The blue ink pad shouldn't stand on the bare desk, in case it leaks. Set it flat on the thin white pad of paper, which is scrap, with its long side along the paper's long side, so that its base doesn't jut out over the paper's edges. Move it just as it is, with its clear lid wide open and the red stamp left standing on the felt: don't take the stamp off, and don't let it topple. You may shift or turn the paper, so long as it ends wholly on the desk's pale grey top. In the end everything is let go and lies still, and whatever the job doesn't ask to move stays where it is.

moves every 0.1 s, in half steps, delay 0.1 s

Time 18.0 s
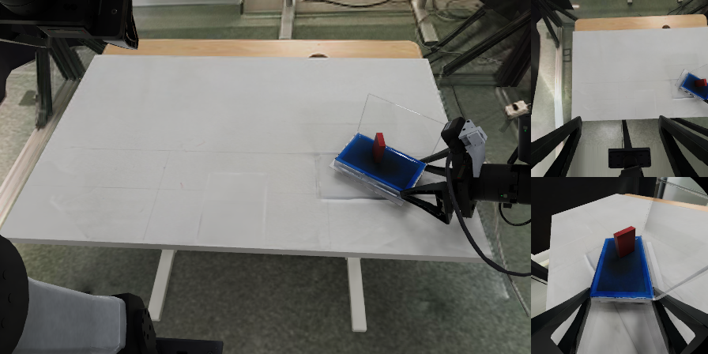C553 R552631346421542544554513583085 L450564342505587550599501488098

R502496508
hold
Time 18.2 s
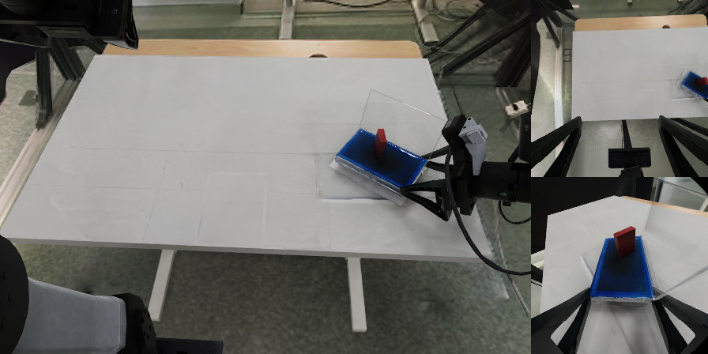C553 R552630348422542546555511583085 L450564342505587550599501488098

hold
hold
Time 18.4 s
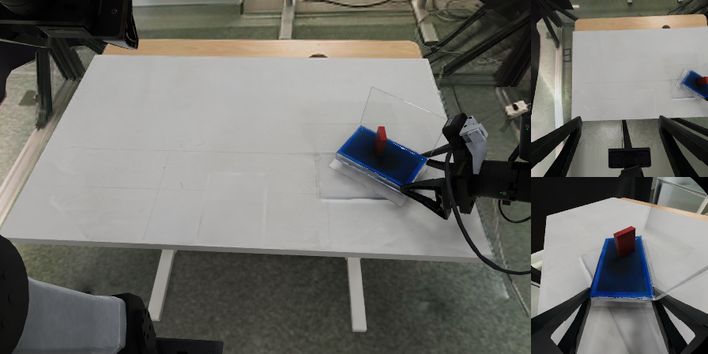C553 R552630348422541546555511583085 L450564342505587550599501488098

R499502497
R499502497
hold
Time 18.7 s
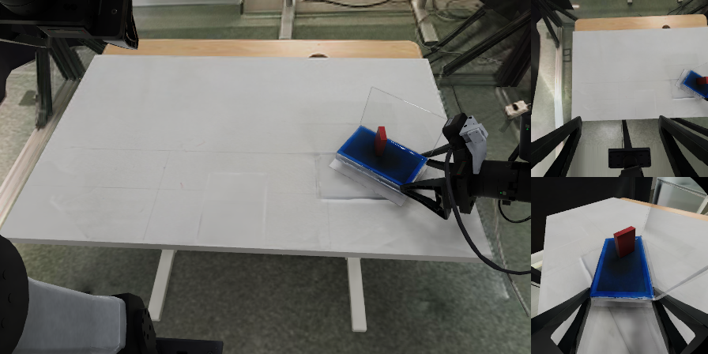C553 R552630348422541546555511583085 L450564342505587550599501488098

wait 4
R498506499
R499512502
R498516503
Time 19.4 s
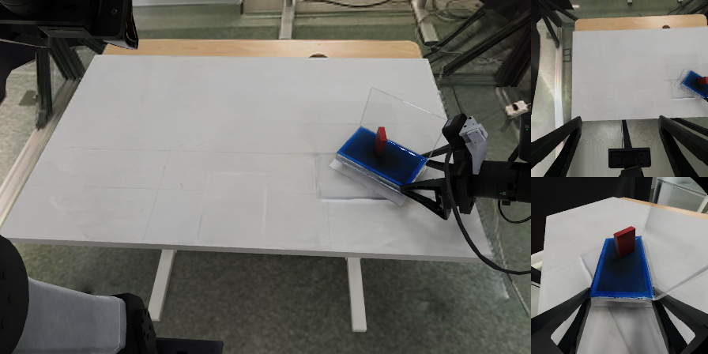C553 R553631348422542546555512582085 L450564342505587550599501488098

R498510503
R497504505
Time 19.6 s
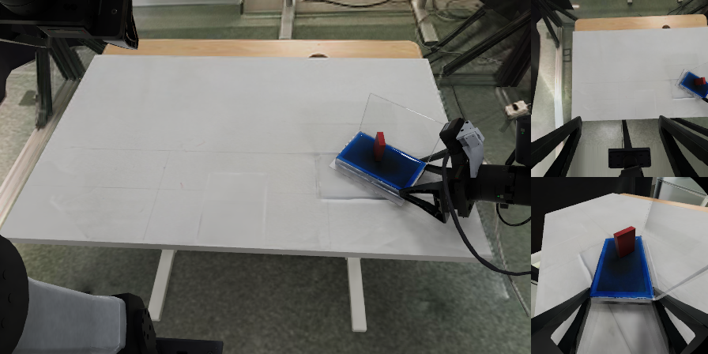C553 R553634347422543545555513582085 L450564342505587550599501488098

R497504505506498501500
R497504505
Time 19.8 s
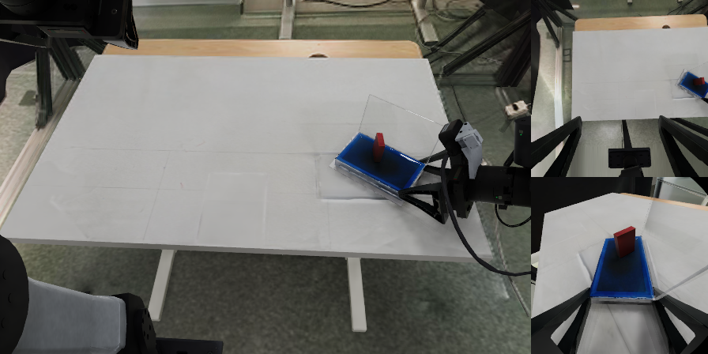C553 R552634348422543546555513582085 L450564342505587550599501488098

R498500503
hold
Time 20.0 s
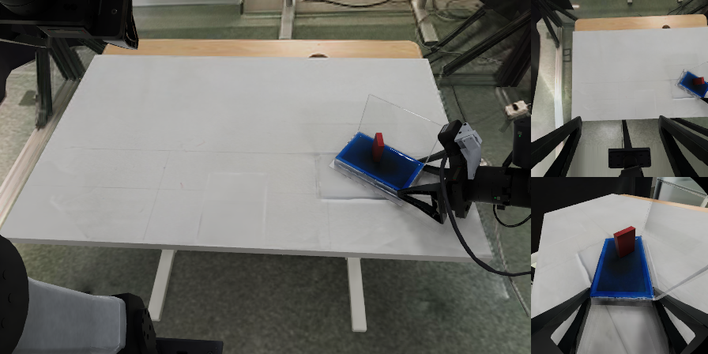C553 R552634348422542546555512583085 L450564342505587550599501488098

hold
hold
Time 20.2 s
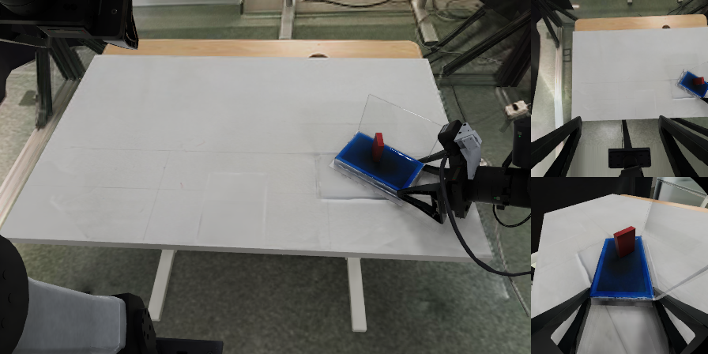C553 R552634348422542546555512583085 L450564342505587550599501488098

R498500499
R498504499
R498502499502498501514
R500502500500498500514
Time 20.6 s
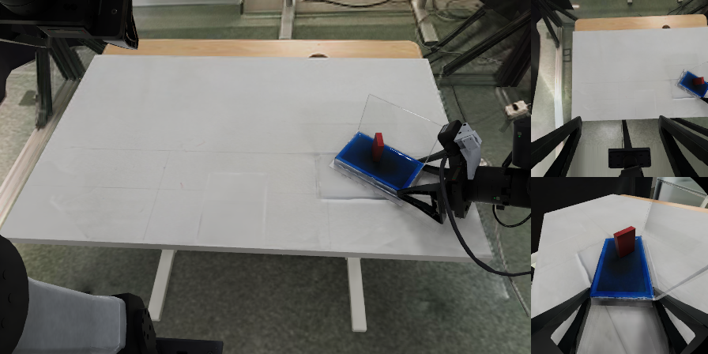C553 R552634348422542546555512583087 L450564342505587550599501488098

R501502498500498500510
R502506497
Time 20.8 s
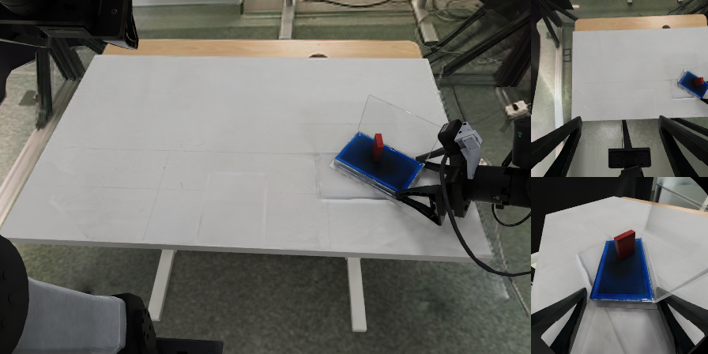C553 R552634348421540546554511583097 L450564342505587550599501488098

R500508496
R502508497
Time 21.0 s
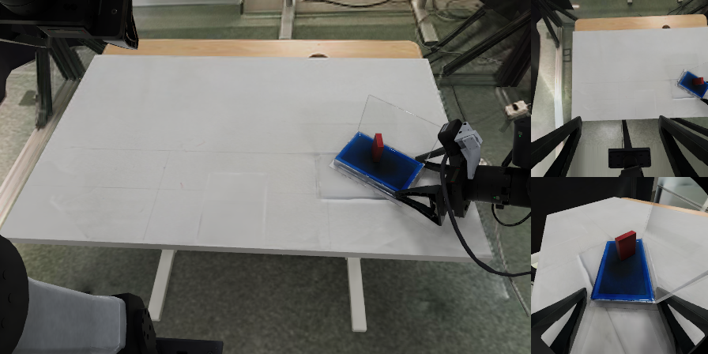C553 R552633348421540546554511584097 L450564342505587550599501488098

R516506488
R528502479
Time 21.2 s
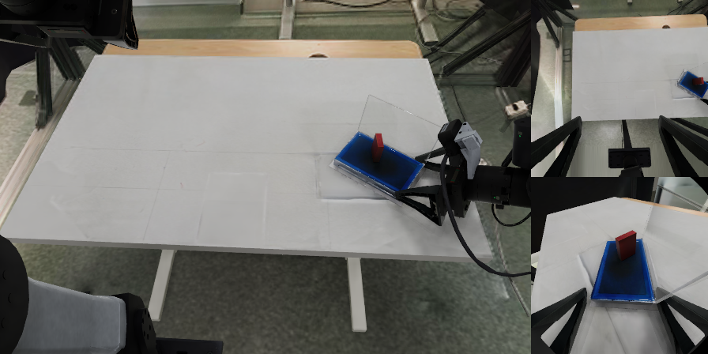C553 R552633348420540546553511584097 L450564342505587550599501488098

R538498473
R539490472
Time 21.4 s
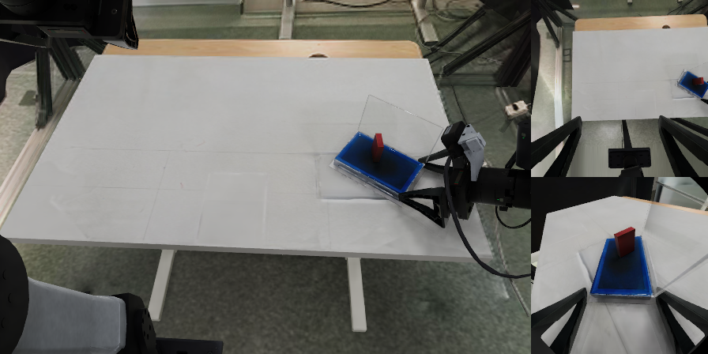C553 R555634347421541546554511583097 L450564342505587550599501488098

R535466471500504500500
R529450468498506499500
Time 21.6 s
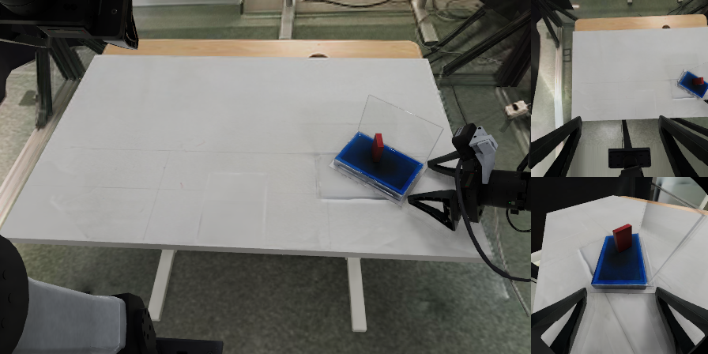C553 R557633346421541547555511583097 L450564342505587550599501488098

R500434456497508501500
R475428447492508502500
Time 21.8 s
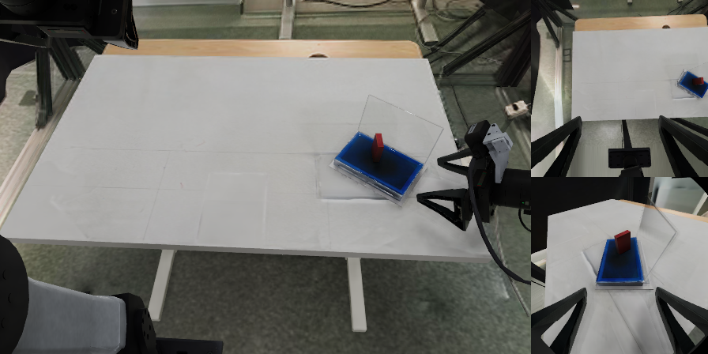C553 R559625344422538549556508582097 L450564342505587550599501488098

R461446459486510501500
R461462480482514499500
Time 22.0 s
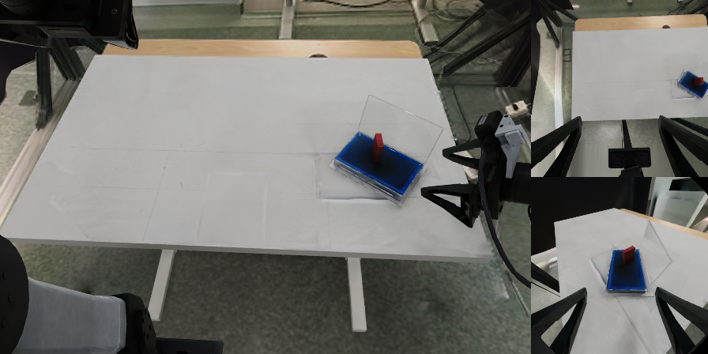C553 R554617339420535549554507584097 L450564342505587550599501488098

R473490508481516496500
R481498526484516496500
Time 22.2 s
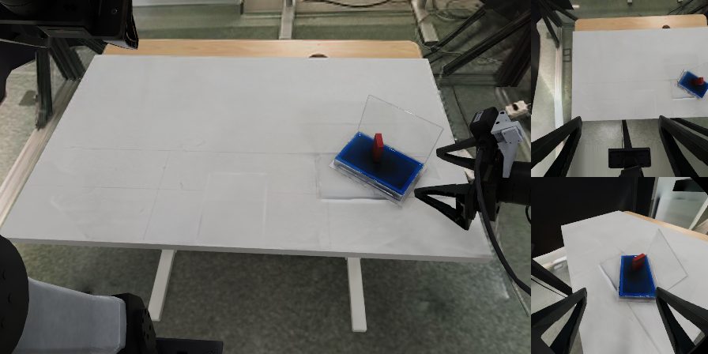C553 R551616338421538548555510583097 L450564342505587550599501488098

R487496532490514497500
R490502526492512498500
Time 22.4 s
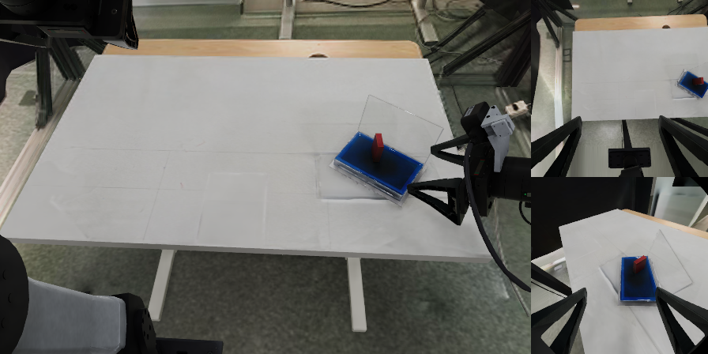C553 R550616340422539549557511582097 L450564342505587550599501488098

R493502521494510499500
R494502522496508500500
